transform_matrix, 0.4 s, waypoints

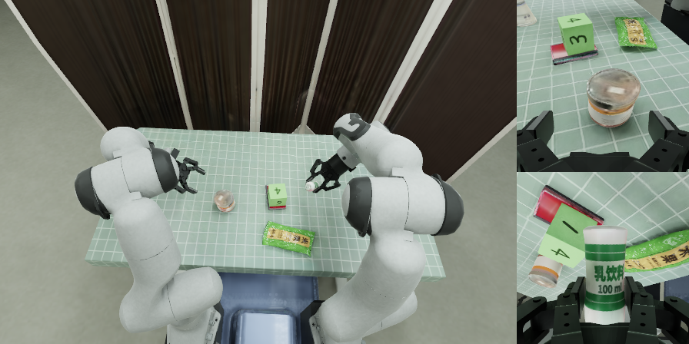R 458 -170 176, -30 62 -72, -77 -61 -20, 35. L 479 287 121, -18 -85 -50, -97 22 -4, 85. Camera -126 46 1135, 55 0 -83, 4 -100 2
right matrix: 0.565 -0.769 -0.301 0.458 -0.492 -0.606 0.625 -0.170 -0.662 -0.205 -0.721 0.176; gripper: 0.035
left matrix: -0.141 -0.974 -0.177 0.479 -0.478 0.224 -0.849 0.287 0.867 -0.036 -0.497 0.121; gripper: 0.085

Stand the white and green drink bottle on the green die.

right matrix: 0.141 -0.920 -0.366 0.472 -0.223 -0.390 0.893 -0.071 -0.965 -0.044 -0.260 0.166; gripper: 0.000
left matrix: -0.121 -0.971 -0.207 0.472 -0.483 0.240 -0.842 0.290 0.867 -0.002 -0.498 0.129
